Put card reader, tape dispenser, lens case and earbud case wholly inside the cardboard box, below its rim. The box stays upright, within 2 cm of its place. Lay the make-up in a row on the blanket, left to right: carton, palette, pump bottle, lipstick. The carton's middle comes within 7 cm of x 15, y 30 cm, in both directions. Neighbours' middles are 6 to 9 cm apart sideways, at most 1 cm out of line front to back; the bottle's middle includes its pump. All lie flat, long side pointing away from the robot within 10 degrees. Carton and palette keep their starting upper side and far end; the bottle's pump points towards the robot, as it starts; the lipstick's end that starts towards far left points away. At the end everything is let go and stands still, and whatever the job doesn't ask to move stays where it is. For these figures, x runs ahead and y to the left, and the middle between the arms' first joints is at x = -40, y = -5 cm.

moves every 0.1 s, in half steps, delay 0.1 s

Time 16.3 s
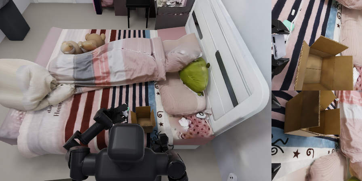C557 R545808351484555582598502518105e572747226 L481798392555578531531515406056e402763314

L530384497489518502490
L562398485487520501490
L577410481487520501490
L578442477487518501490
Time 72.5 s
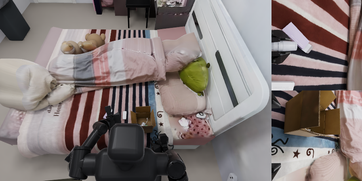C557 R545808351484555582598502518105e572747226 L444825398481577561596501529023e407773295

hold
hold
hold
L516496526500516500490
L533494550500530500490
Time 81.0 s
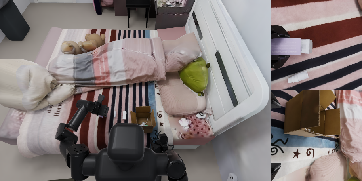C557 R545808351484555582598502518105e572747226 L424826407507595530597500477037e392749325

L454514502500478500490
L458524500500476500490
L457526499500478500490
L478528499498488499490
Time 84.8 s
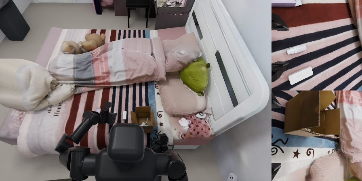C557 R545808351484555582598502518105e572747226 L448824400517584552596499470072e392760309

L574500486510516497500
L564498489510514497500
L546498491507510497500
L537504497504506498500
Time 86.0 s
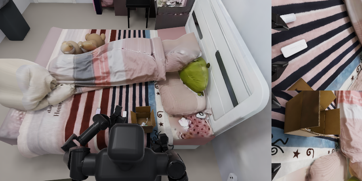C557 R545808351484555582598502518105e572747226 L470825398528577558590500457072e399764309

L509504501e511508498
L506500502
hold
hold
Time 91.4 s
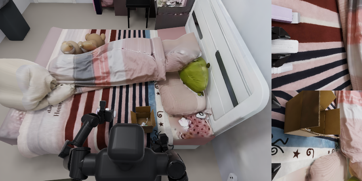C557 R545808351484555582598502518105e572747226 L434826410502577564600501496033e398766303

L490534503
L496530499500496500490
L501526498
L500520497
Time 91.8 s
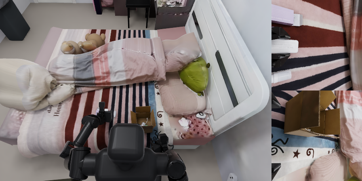C557 R545808351484555582598502518105e572747226 L431832411500576565600500499033e399767302

L500516497
L501516498
L502518497
L500518497
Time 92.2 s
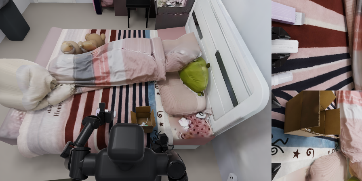C557 R545808351484555582598502518105e572747226 L431835411500576565600500500033e400767302

L501516498
L501512498500500500516
L501506498500500500516
L498502499500500500513
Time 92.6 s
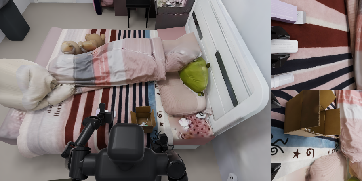C557 R545808351484555582598502518105e572747226 L431837411500576565600500500040e401768302

L500504497
L500504497
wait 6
L501476491
L501452481500502500500
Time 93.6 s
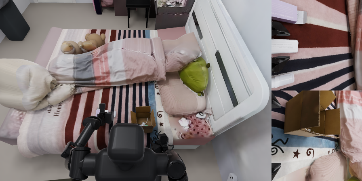C557 R545808351484555582598502518105e572747226 L431837410500576564600500500048e400767302

L517446470500512500540
L530454458500520500540
L530468458500520500540
L534480456501524498527
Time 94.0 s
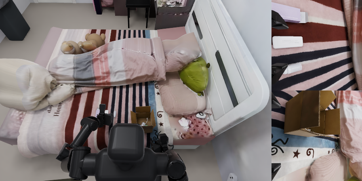C557 R545808351484555582598502518105e572747226 L435829403506577564600501491083e394765297

L544486448501528498516
L535494458500522500507
L537494458500524500500
L542494451502530501500
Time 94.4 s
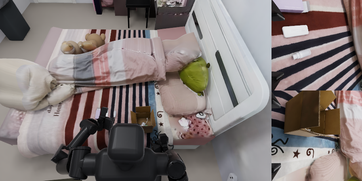C557 R545808351484555582598502518105e572747226 L441826394517577562597500474105e389763294

L534498463500522500500
L534498463500522500500
L541496453500528500500
L534498460500520500500e491494491
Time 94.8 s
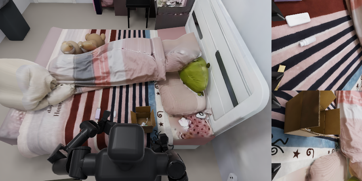C557 R545808351484555582598502518105e572747226 L448826386528577558590500457105e385760292

L535498461500520500500
L540498457500524500500
L537498458500524500500
L534502470500516500500
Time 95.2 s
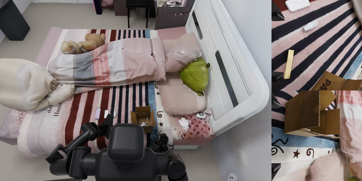C557 R545808351484555582598502518105e572747226 L456826377536577552582500443105e383758291

L528504481500510500500
L527504483501508498500
L521502488501506498500
L518502488500506500500
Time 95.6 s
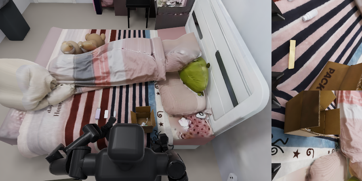C557 R545808351484555582598502518105e572747226 L460827373540577550578500437105e382758291

L517502490
L516500492500504500500
L515500493501506498500
L515500493
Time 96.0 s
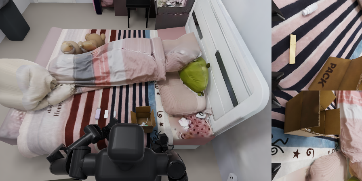C557 R545808351484555582598502518105e572747226 L463828371542577548576500434105e383758291

L510500497
L506498499
hold
hold
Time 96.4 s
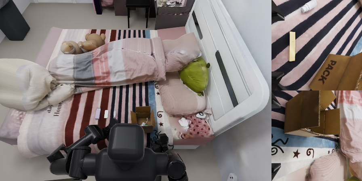C557 R545808351484555582598502518105e572747226 L465828370543577548575500433105e384759291

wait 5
L512520514
L524540525
L524546525
L518542523
L513534519
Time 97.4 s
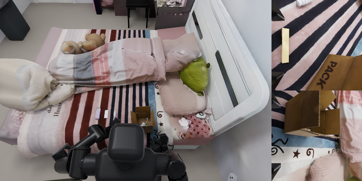C557 R545808351484555582598502518105e572747226 L469835374543576548575500433105e389763294

L512526514
L507518510
L506514509
L503510507
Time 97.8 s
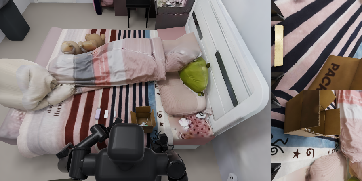C557 R545808351484555582598502518105e572747226 L472840377543576548575500433105e393765296

L502508504
L500504503500500500470
L500502503500500500470
L499500502500500500477
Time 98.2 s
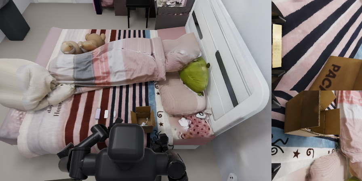C557 R545808351484555582598502518105e572747226 L472841378543576548575500434094e394765297

L499502502500500500488
L500502500500500500488
L500502500500500500488
L500482500
L500466500
L499438504
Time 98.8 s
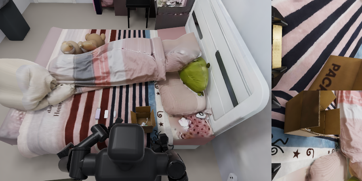C557 R545808351484555582598502518105e572747226 L472839377543577548575500433088e393765297

L498422506
L501444508
L501478508
hold
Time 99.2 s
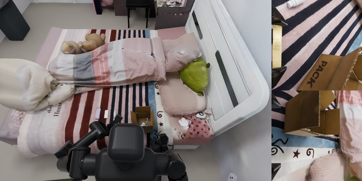C557 R545808351484555582598502518105e572747226 L472829378543576548575500433088e391763298

hold
L502498521500516500490
L504498542500532500490
L498496558502534501490
L499498553502534501490
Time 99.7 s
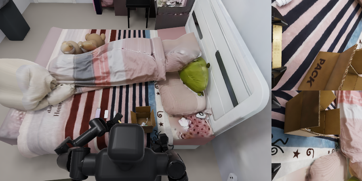C557 R545808351484555582598502518105e572747226 L474828383550576541564499423088e391760304

L500500552502536501490
L499500553502536501490
L502500556500534500490
L502502556502534501490
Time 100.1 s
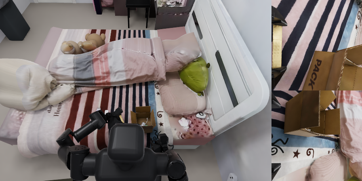C557 R545808351484555582598502518105e572747226 L475827392560576526541499409088e393755317

L500506559500536503490
L499512560500536503490
L496524556500530503490
L493536541499524504490
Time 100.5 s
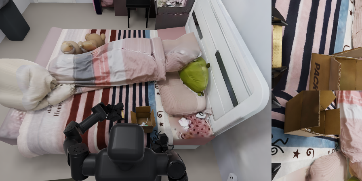C557 R545808351484555582598502518105e572747226 L477828403565575509514500401089e402752329

L491532526499516504490
L490528515500506503490
L493528507502504501490
L497526500
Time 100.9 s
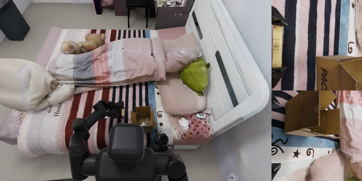C557 R545808351484555582598502518105e572747226 L476834408565576502504500400089e413751335

L497516500499502502490
L496512502
L499514502
L498516499
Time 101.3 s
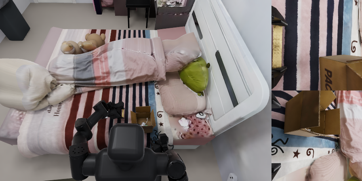C557 R545808351484555582598502518105e572747226 L476838408564577501502500400089e417752337

L498510499
L498510499
L501512498500502500490
L500508497500502500516
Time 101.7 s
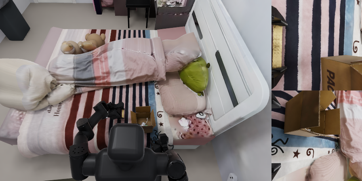C557 R545808351484555582598502518105e572747226 L476840408564577501502500400089e419752337

L497502500500500500516
L497500500500500500513
L499500502500500500505
hold
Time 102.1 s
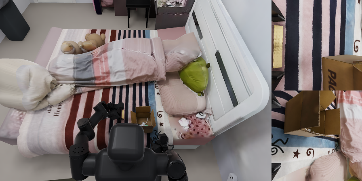C557 R545808351484555582598502518105e572747226 L476841408564577501502500400104e421752337

hold
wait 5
L491476499
L483450500
L476424500500496500500
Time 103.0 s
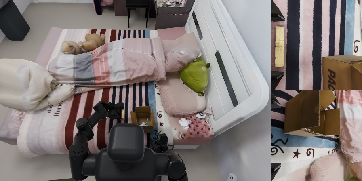C557 R545808351484555582598502518105e572747226 L474838408564577501502500400104e416751336

L478406499501494498500
L476396503503492500500
L474396501504488501500
L490434500504494501500
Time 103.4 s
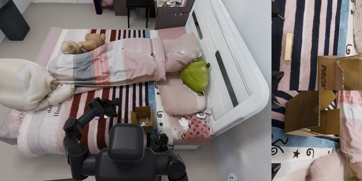C557 R545808351484555582598502518105e572747226 L467821408562578505509499400104e400747333

L503476500
L505500496
hold
hold
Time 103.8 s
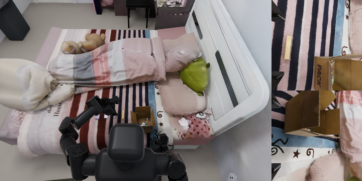C557 R545808351484555582598502518105e572747226 L466814409563578507510501401104e395744332

hold
hold
hold
hold
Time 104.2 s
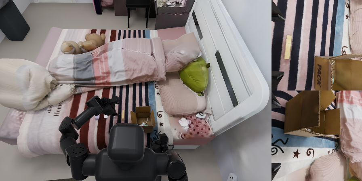C557 R545808351484555582598502518105e572747226 L466815409562578507510501401104e395744332

hold
hold
hold
hold
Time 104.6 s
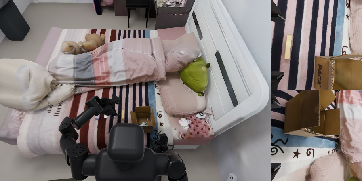C557 R545808351484555582598502518105e572747226 L466815408562578507510501401104e395744332

hold
hold
hold
hold
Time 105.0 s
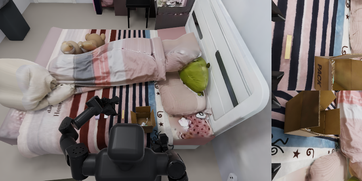C557 R545808351484555582598502518105e572747226 L466815408562578507510501401104e395744332

done
